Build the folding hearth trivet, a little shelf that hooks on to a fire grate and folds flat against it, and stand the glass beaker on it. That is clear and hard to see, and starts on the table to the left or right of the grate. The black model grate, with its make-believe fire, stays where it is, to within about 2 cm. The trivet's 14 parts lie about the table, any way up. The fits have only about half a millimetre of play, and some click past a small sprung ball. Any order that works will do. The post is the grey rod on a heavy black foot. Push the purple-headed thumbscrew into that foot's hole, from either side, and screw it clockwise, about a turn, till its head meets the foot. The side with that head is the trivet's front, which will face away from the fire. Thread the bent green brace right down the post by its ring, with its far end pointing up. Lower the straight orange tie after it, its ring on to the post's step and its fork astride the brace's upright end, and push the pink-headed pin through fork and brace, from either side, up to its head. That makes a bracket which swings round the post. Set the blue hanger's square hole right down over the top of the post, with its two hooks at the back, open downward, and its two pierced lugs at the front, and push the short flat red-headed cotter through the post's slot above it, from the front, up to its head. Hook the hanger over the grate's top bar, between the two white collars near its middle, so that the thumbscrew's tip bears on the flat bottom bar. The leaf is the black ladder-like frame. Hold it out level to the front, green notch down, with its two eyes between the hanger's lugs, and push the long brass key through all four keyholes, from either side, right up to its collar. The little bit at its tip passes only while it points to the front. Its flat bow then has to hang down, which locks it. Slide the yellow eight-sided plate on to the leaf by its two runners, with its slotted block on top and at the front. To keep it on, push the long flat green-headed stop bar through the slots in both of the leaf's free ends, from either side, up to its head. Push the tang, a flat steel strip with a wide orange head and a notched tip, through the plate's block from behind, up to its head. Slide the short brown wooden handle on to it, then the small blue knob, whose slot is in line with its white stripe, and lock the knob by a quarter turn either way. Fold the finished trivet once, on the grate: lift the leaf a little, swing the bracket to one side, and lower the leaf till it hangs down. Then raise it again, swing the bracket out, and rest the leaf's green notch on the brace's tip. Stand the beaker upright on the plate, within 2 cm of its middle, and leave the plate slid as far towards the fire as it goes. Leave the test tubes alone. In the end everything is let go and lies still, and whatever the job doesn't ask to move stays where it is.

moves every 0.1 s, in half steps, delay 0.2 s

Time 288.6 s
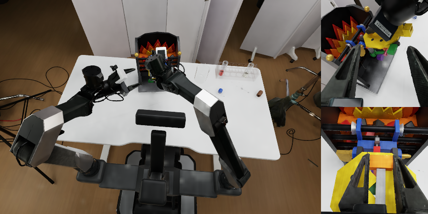C560 R503660400494547588600499508028 L481648372580518557547537420058

R495494492
R500496498
R502496500
R502496500
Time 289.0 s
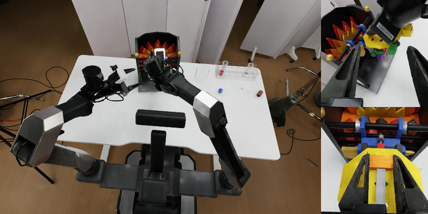C560 R502660398493547588600499508028 L481648372580518557547537420058

R502496500
R502496500
hold
hold
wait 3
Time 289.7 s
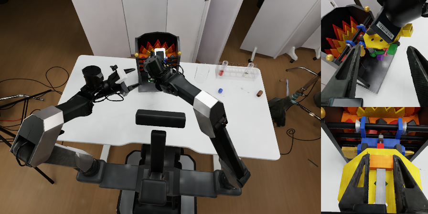C560 R502660398493547588600499508028 L481648372580518557547537420058

R499500494
R499498488496500500490
R499500488
R495500494
R496502496
R496502498
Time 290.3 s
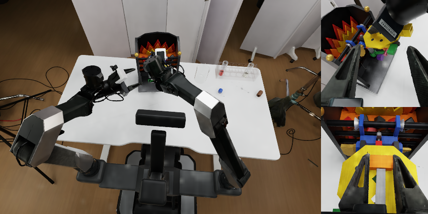C560 R502660397494549587600499507028 L481648372580518557547537420058

R496502498
R498502498
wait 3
R500498496
R501496490
R501496488
R501496490
R503498488
R503498484
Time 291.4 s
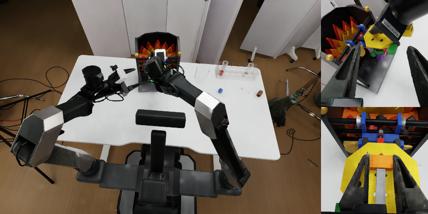C560 R502659395493549587600499508028 L481648372580518557547537420058

R501496488
R501496488
R503496488
R501496488
